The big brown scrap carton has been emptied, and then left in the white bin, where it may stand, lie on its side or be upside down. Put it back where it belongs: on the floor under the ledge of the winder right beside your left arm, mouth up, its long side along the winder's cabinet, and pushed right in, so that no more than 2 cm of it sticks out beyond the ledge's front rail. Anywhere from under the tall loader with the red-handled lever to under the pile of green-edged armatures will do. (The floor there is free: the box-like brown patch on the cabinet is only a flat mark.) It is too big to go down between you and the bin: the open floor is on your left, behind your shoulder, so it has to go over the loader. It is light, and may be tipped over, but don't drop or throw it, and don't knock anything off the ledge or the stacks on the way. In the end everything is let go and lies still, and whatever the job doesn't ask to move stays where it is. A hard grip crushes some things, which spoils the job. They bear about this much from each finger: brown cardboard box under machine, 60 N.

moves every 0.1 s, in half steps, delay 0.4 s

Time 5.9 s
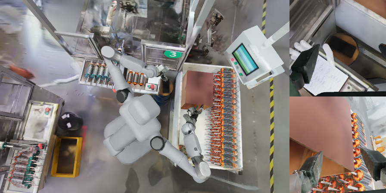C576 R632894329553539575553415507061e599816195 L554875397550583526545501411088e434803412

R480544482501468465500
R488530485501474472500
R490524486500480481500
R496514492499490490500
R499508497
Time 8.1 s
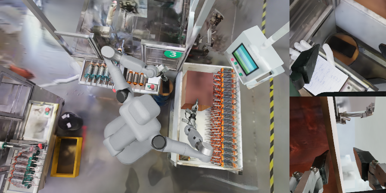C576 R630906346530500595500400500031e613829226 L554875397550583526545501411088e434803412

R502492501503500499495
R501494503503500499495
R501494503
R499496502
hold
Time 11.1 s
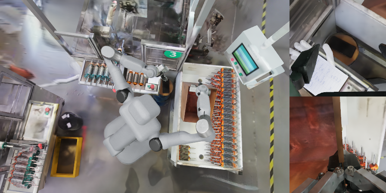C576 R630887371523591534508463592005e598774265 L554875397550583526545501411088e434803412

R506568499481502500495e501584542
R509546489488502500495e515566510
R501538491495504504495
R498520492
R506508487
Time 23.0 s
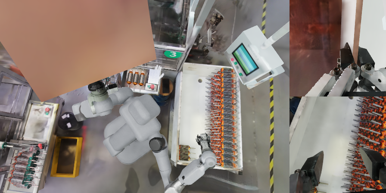C576 R621863263515583554593469522058e552841164 L443647341487425565465565567005e402777297

L469484511502476504495
L481498507501492498495
L492500502e495500511
L494500501e493500510
L497500505
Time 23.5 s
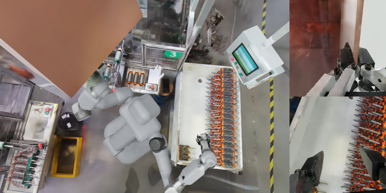C576 R621863263515583554593469522058e552841164 L424636342467414539426549547005e402776297

hold
hold
L496500499
L496500499
L496500499
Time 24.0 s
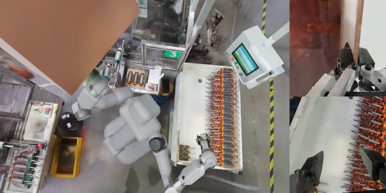C576 R621863263515583554593469522058e552841164 L422636343466414538425549544005e401776298

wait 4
L481492507502484504495
L462484511504468508495
L442472519502448511495e495492518
L434462514503434514495e499486523
L434460516502432516495
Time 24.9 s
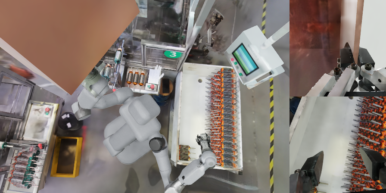C576 R621863263515583554593469522058e552841164 L421635342465413536424548543005e401776299

L434462516501430517495
L432464515497428515495
L431466514496426514495e502484518
L435466512493426514495e498486525
L431470517491430513495
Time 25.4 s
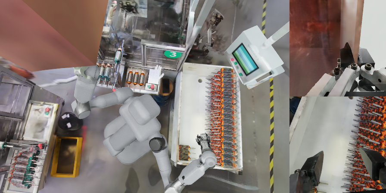C576 R621863263515583554593469522058e552841164 L408626343465407513407536499006e402774301

L434470514488426514495
L436470513486424515495
L438470514482426510495e516476515
L437470516481426507495e516474520
L439470517480428506495
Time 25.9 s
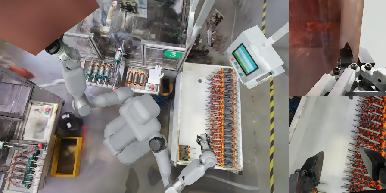C576 R621863263515583554593469522058e552841164 L394618346475403498420521444005e404770303

L441468521476426503495
L446466520474426500495
L446468520472428499495
L452470521472428496495e540460526
L452472521472428491495
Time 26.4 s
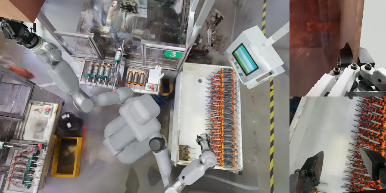C576 R621863263515583554593469522058e552841164 L379610353487401505478498403005e411761306

L458476527471432486495
L465482535469432482495
L475494538468432479495
L479502539469434475495
L481522543468440469495
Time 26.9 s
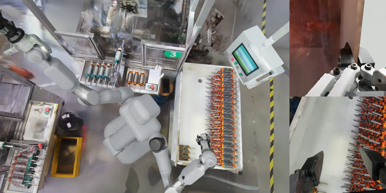C576 R621863263515583554593469522058e552841164 L364604361473406520539471413005e421751312

L483536544470442466495
L477566535473448461495
L471586529475454457495
L455610518479464452495
L447622508481470452495
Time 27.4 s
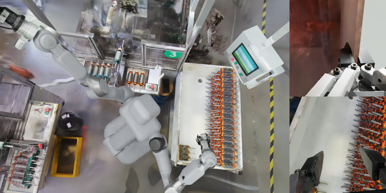C576 R621863263515583554593469522058e552841164 L353609372437425521564435459005e436741321

L444630494486478452495
L444632487489484455495e522494517
L447636482491488456495e521496509
L449636471487486458495
L453638469490490457495
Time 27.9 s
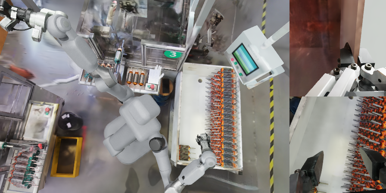C576 R621863263515583554593469522059e552841164 L340638377407464507536407492005e447737331

L453642469491492458495
L455646466493494460495
L459648464494496458495
L466648461494496458495e496502495
L469648460493498460495e498500499
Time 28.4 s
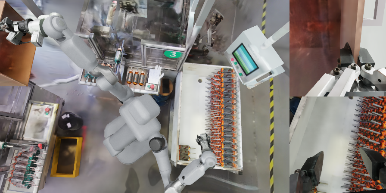C576 R621863263515583554593469522059e552841164 L328671373400502499498400502005e449737332

L475648450490496460495
L480648451493498460495
L486652452494500458495
L490654453493502460495e488504492
L495654453495504461495e495502497
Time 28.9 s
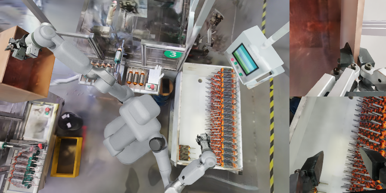C576 R621863263515583554593469522059e552841164 L318714365410543495457410507005e446737329

L499652444492500461495
L505628453493502467495
L505608467496504473495
L505554482499502487495e502498511
L502518489e510494521
